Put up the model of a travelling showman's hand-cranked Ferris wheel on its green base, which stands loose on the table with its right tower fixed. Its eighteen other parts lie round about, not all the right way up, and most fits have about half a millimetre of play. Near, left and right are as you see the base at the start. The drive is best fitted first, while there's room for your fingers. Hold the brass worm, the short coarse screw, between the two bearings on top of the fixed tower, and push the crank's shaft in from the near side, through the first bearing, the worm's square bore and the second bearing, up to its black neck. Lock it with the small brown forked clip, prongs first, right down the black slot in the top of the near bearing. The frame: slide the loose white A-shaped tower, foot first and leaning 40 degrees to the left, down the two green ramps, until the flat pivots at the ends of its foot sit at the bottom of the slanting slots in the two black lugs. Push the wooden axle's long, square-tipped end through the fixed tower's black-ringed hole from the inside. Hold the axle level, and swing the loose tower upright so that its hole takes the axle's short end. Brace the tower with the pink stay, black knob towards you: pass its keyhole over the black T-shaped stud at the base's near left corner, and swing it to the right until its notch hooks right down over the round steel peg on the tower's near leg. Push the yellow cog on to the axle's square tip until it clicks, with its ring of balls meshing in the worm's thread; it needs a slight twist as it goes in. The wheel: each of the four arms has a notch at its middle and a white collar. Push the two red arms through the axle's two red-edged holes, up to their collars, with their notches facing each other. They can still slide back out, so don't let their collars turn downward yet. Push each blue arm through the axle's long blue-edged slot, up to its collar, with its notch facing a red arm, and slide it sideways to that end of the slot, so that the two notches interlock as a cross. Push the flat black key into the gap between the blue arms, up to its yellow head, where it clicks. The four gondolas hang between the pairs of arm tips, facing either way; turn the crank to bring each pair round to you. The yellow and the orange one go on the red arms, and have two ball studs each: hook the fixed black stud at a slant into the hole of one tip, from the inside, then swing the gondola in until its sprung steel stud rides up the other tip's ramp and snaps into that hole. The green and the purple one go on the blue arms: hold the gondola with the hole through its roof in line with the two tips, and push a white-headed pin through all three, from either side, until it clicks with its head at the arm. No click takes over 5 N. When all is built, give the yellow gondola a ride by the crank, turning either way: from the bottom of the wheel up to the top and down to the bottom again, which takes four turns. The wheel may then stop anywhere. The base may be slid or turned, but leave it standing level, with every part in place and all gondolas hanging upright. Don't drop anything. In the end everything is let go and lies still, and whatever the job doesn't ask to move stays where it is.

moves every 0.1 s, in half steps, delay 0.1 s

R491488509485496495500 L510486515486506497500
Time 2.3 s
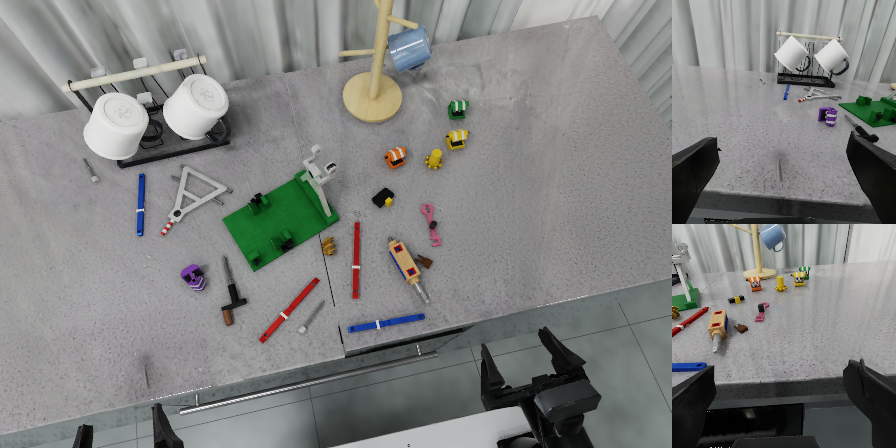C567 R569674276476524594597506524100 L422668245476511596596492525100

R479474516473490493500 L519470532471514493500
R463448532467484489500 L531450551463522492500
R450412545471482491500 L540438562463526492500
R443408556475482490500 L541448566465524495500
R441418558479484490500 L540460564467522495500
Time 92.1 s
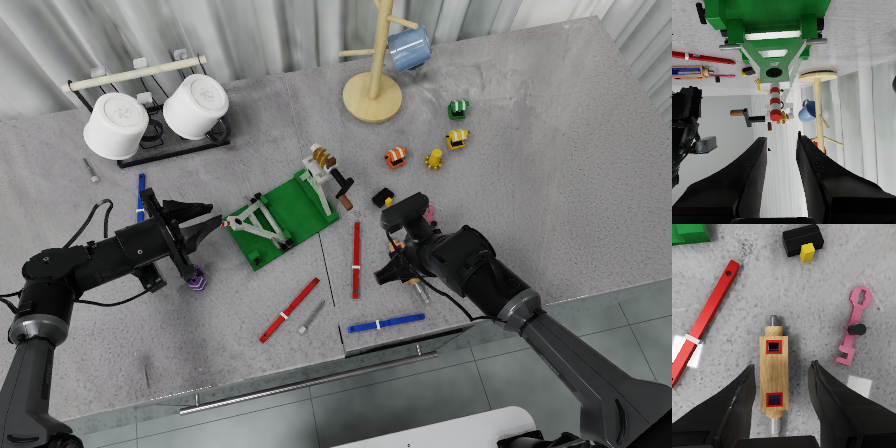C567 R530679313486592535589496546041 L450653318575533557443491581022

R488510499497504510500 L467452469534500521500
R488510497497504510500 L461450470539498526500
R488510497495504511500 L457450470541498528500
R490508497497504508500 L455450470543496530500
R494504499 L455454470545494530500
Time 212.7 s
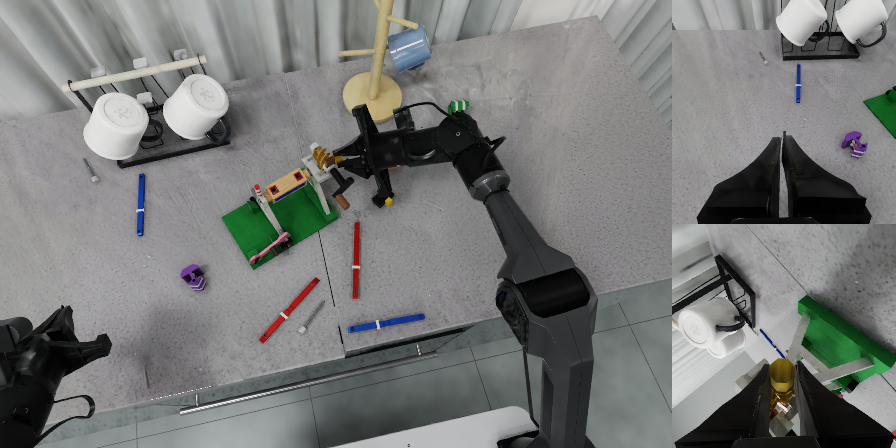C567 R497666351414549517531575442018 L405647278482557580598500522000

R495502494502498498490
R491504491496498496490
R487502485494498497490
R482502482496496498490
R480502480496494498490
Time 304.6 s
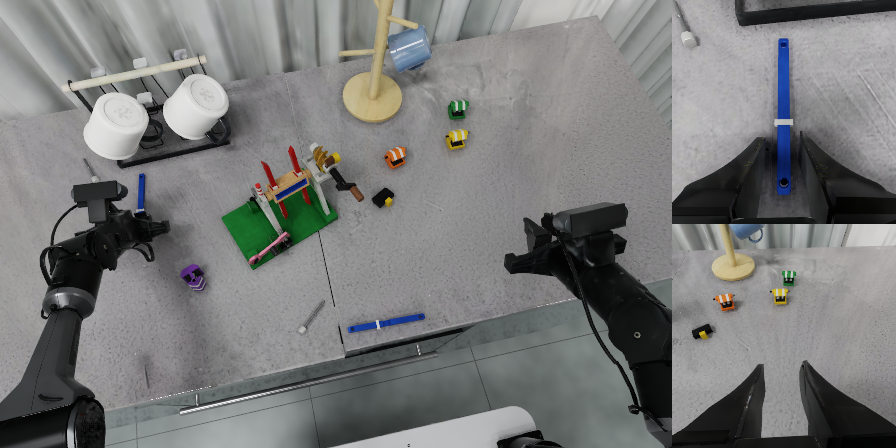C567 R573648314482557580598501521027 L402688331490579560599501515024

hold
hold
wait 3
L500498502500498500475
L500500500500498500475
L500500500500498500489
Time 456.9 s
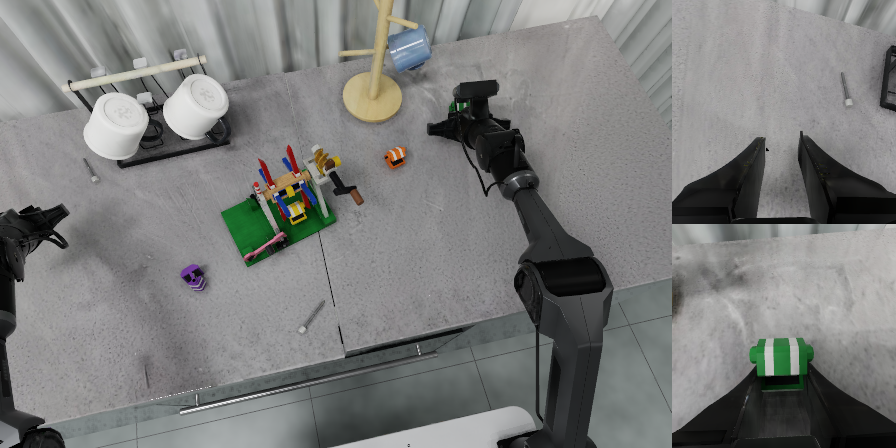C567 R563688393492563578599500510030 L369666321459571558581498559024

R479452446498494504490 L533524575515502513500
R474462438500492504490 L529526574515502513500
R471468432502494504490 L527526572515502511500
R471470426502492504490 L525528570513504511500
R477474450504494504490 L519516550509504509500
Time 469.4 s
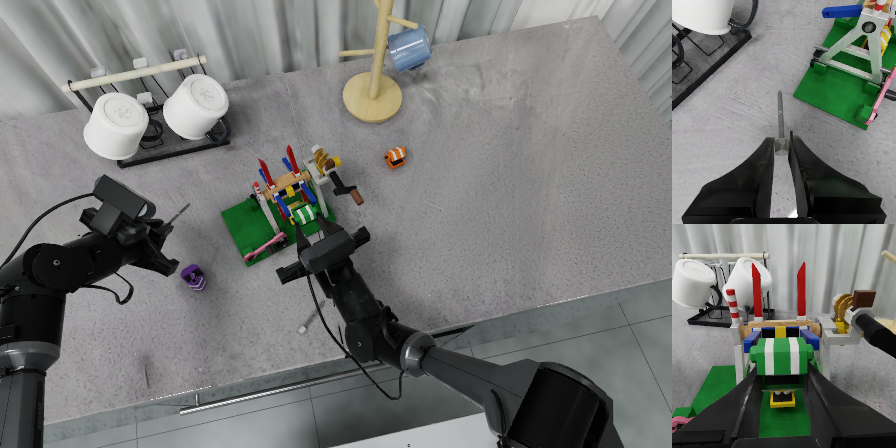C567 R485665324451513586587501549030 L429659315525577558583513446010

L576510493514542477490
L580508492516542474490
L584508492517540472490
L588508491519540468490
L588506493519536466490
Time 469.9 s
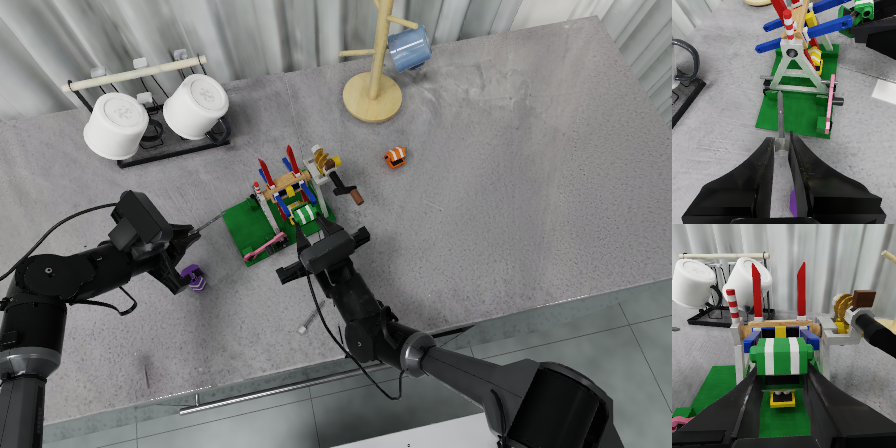C567 R485665324451513586587501549030 L441658313549568555563517424010

L568506497511526471490
L562508498507520471490
L562512500503518472490
L564516500503516470490
L562516500499514470490
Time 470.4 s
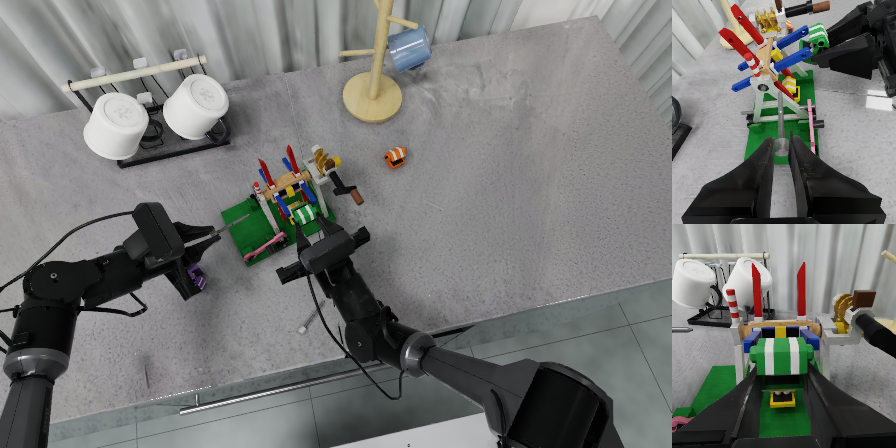C567 R485665324451513586587501549030 L450657312561557555551524417010

L555514503495510472490
L549514505494506475490
L545514508492504475490
L543512510492504475490
L541512512490502477490
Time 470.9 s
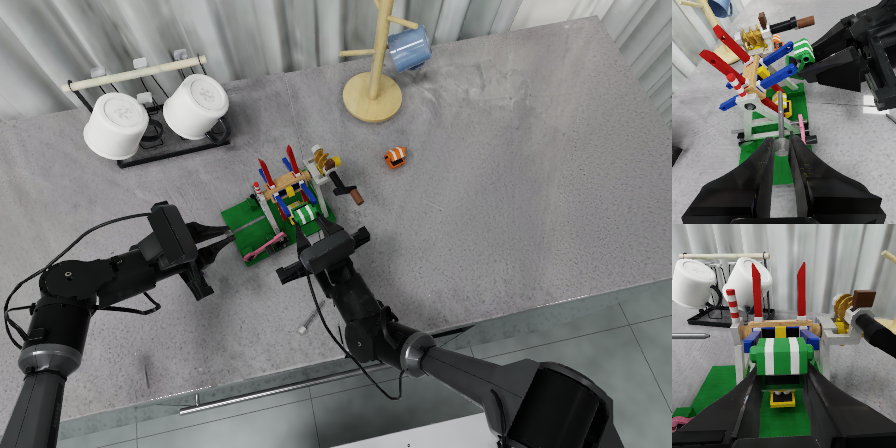C567 R485665324451513586587501549030 L455657312566554553546526415010

L537510512492500477490
L531508511492500477490
L525508510492498477490
L523508510492498479490
L523506508492498479490
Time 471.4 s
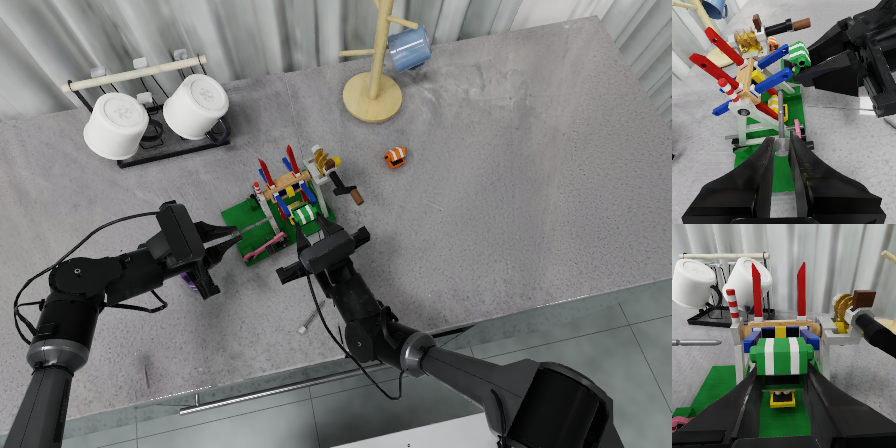C567 R485665324451513586587501549030 L457658313567554551545525415010

L523506508492498479490
L521502506494498480490
L516500502494498484490
L512498499497500488490
L508500497497500492490
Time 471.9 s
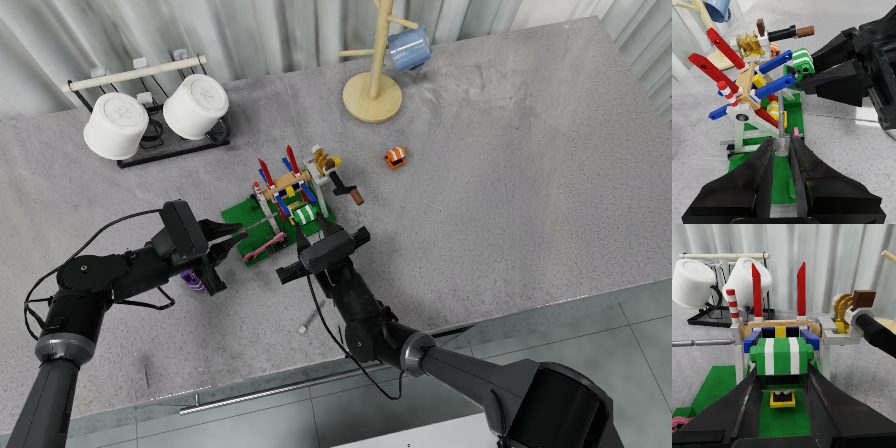C567 R485665324451513586587501549030 L460659314570550551548520415010

L504500496
L504500496
L502500496
hold
hold
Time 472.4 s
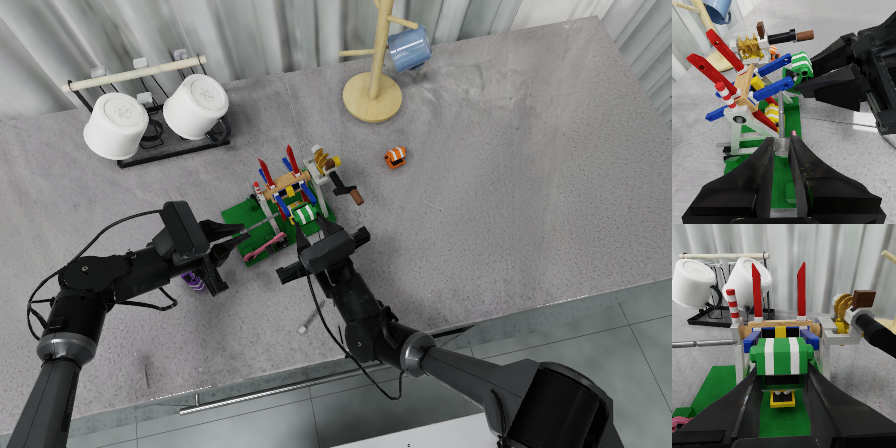C567 R485665324451513586587501549030 L460659314571549551549518415010

hold
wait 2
R497502506 L504498502500504500490
R493502513504500502490 L508498501500506500490
R490502517 L510498503500508500490
R491504515 L506496503502506502490
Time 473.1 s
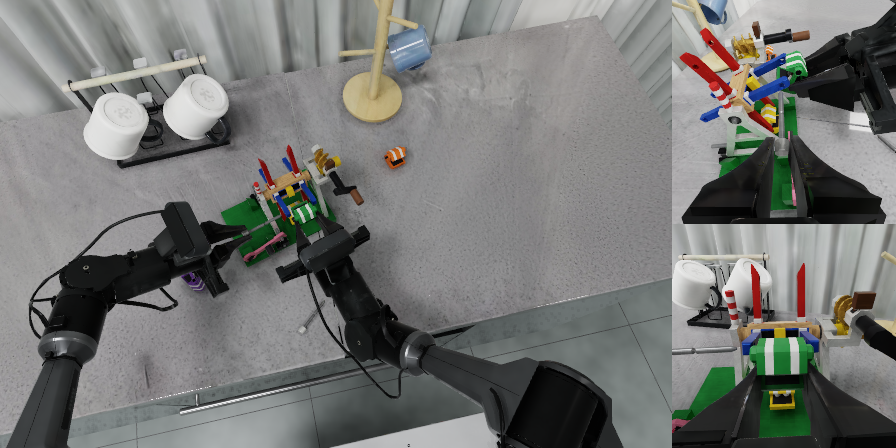C567 R485665325451513586587501549030 L461660314572548549547517414010

R491504513 L504494504
R491504515 L504494502
R490504517 L504494502
R492506517 L504496502
R493506511 L502496502
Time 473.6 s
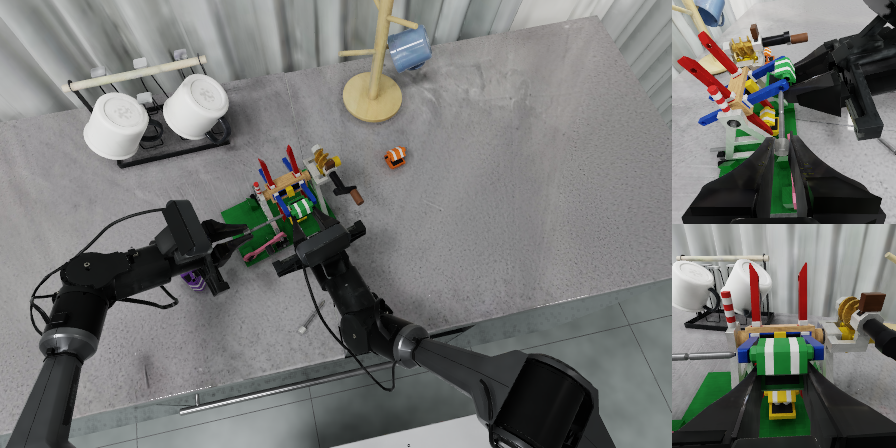C567 R483665327451511587587501549030 L462659314573548548546517413010

R495506507
R496502502
R496502502
R496502502
R496502502
hold
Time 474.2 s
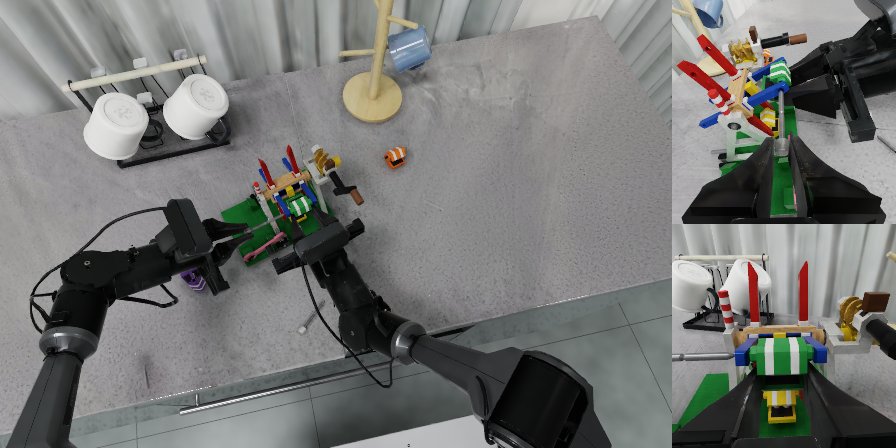C567 R483666328451511587587501549030 L462659314573548548545518413010

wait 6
R500502500
L500502500
hold
hold
hold
hold
L500502500498498498490
L498502498
L502502500
L504502502
L507502505
L509502507
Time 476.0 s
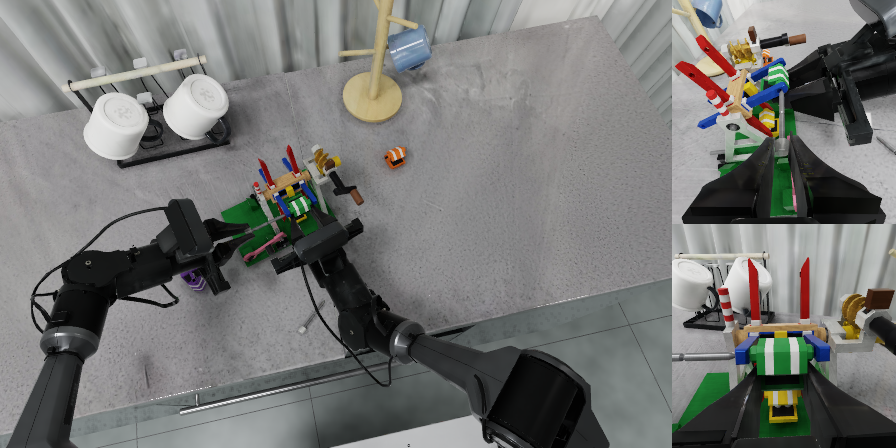C567 R483666328451512586587501549030 L462659314573548547545517412009

L509500509
L509496509
L507494507
L505494506
L503494506
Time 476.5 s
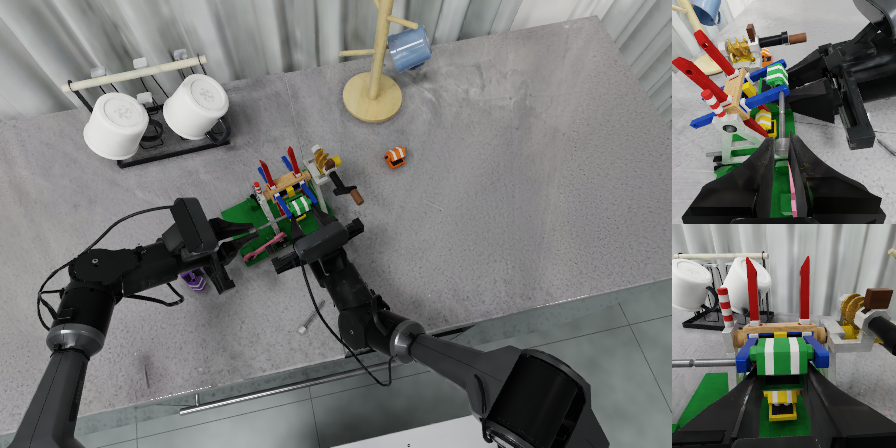C567 R483666329451512586587501549030 L464660315573549547546516413009

L502494504
L500494504
L500496502
L500496502
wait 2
R500504498502498498490 L504498504
R502508496 L509498505
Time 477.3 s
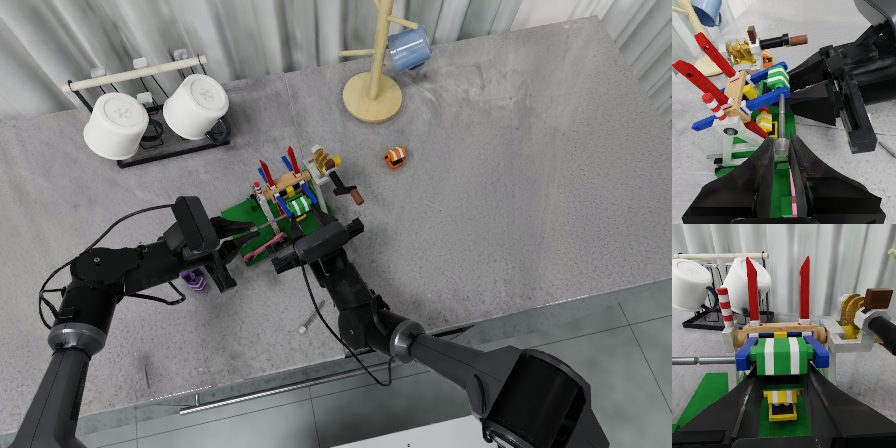C567 R483666329451512586587501549030 L464659315573549548546516413009

R502508498 L513500507
R500506498 L517500508
R502504500 L513500505
R502504500 L513500505
R502504500 L513500507
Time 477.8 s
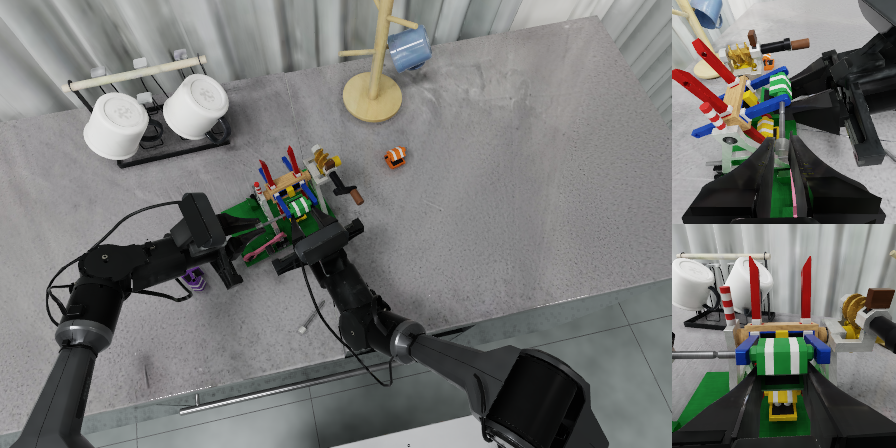C567 R483667328450511586587500550030 L466659317573549548546517413009

R502504500 L511500505
R502504500 L506500503
hold
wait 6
R500502500500500500514 L504498502
L511500505
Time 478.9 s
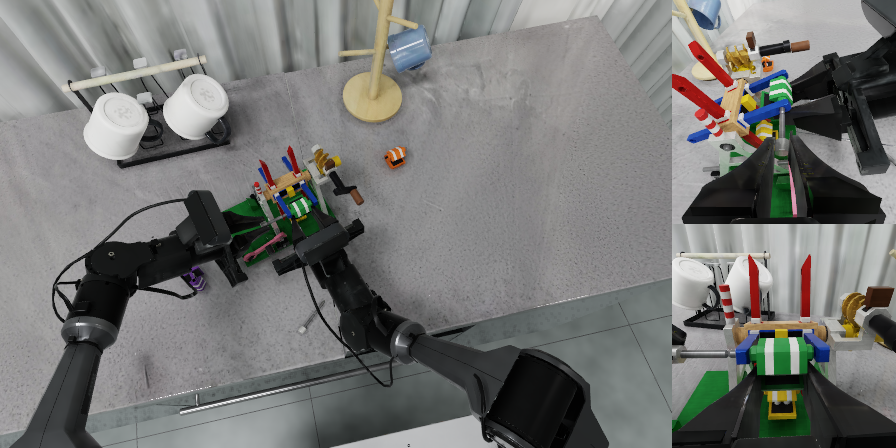C567 R483667328450511586587500550030 L468659317573549548546516413009

L515498507
R500500500500500500491 L517500506
R500498500500500500490 L513500505
R500498500500500500494 L513502505498502498490
R496498496 L517502506
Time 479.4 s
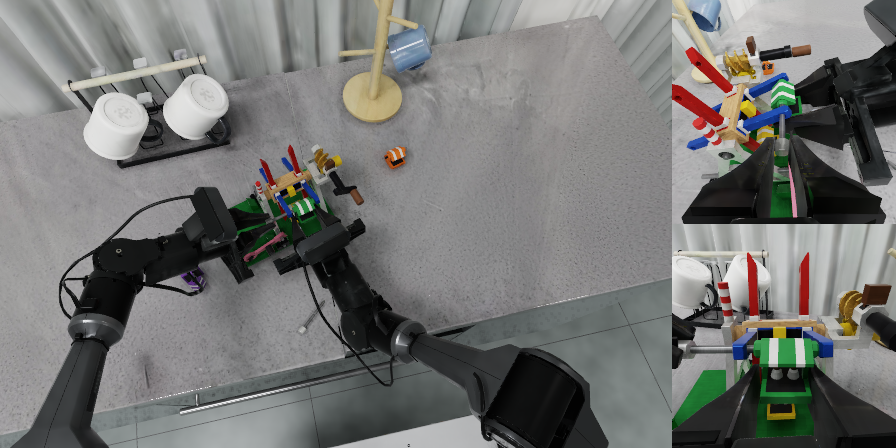C567 R483667329451511586587499549033 L470659319573548548546516413010

R496498496 L519500508
R496498498 L519500508
L517498506
L517498504
L517498504
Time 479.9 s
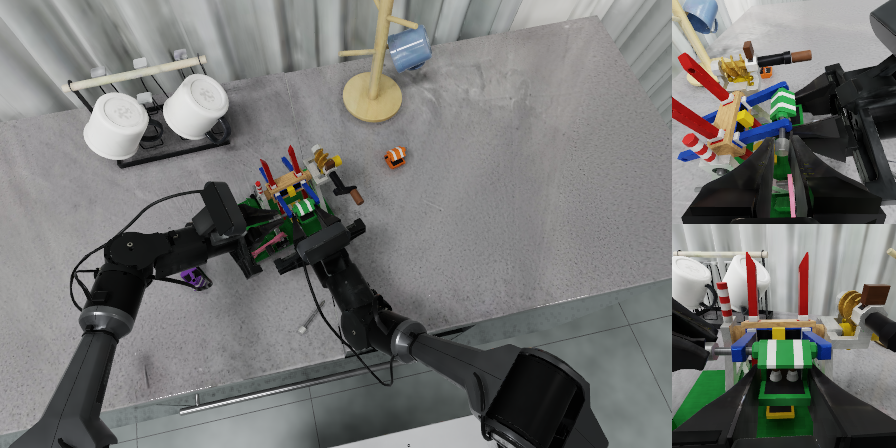C567 R483667329451511586587499549033 L474659321574548547546515412010

L517496506
L519496506
L517496504
L514498503
L510498499
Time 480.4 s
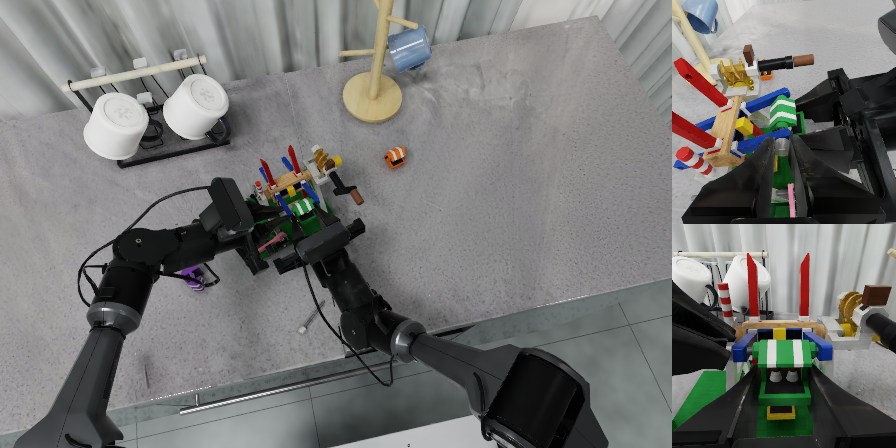C567 R483667329451511586587500549033 L476659322574548547547514413010

L506498499
L500500500504500504490
hold
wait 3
R500500500500500500516 L500500500502500502514
R500500500500500500516 L500500500500500502508
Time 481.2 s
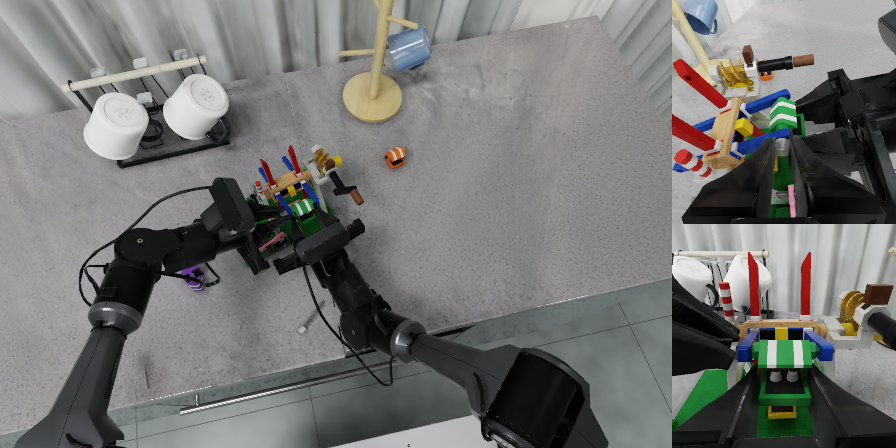C567 R483667329451512586587500550036 L476659322573549547546515413011

R500500500500500500508
R502498500 L492500501
L492500501
L492500501
R514512481 L475488488
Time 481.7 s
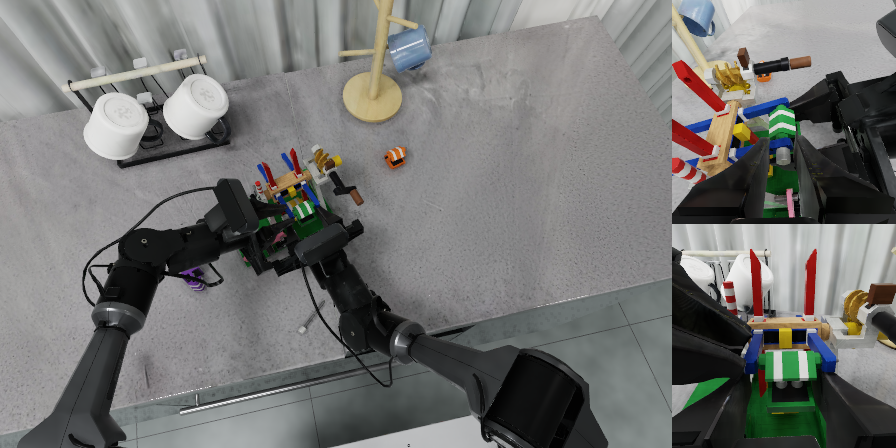C567 R483667328450512586587500550048 L477659322574549547545516412018

R524524459 L460478478498498498500
R539518446500500498500 L449472471496496496500
R547502441502502500500 L453476468494496497500
R553468451506502495500 L461486476492490497500
R561448466507504493500 L468494485492484497500
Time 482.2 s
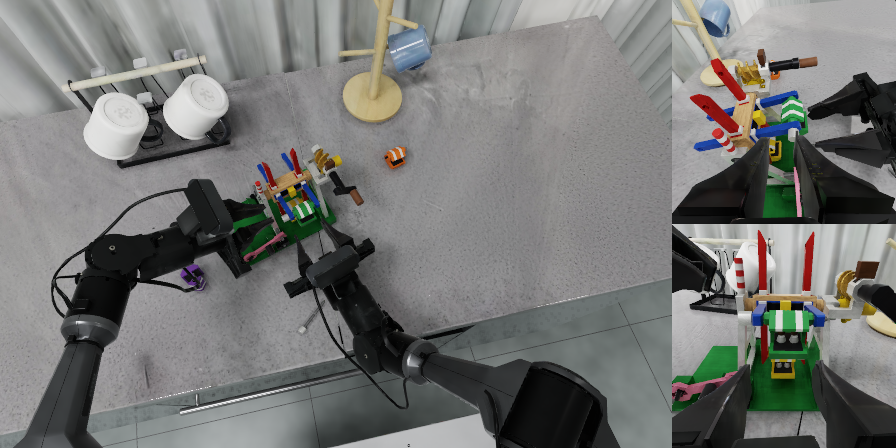C567 R488670319450514585586497551048 L469654319572548551550516415018

R564438474509504487500 L469498493489478495500
R545464484505504489500 L476502500492482497500
R552478493504504482500 L475506506492478497500
R562484502503504474500 L475510510492474497500
R571482507505504469500 L473512513492470497500
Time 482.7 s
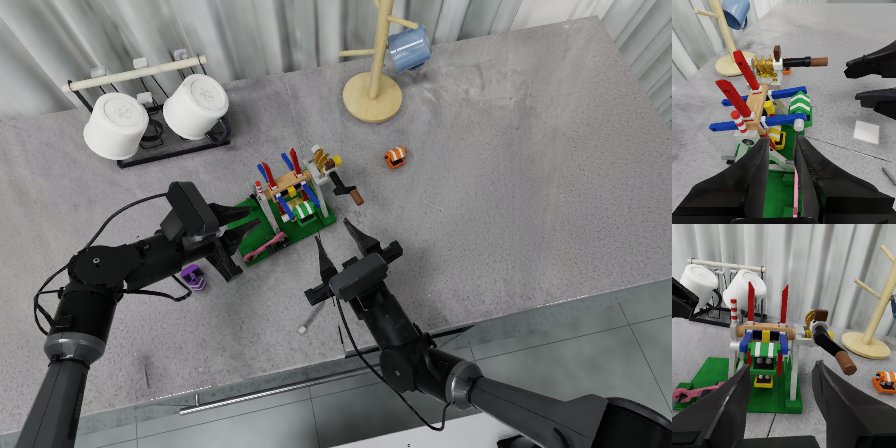C567 R498657315451511587586489550048 L464652318567549556559511420018

R561508530505504469500 L473516515492468499500
R551538551505504469500 L475518514490468499500
R542560562505502467500 L477520514490468499500
R524556542502500476500 L476528520490464497500
R508546521497500486500 L474534525490458497500
